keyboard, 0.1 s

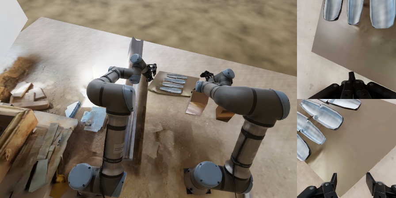R 392 1030 785, -47 87 17, 82 36 44, 60. L 56 1036 923, 40 89 22, -6 27 -96, 0. Camera 1063, 2 82 57, 100 -3 0

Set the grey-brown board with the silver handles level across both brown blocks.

R> x1 L> x1
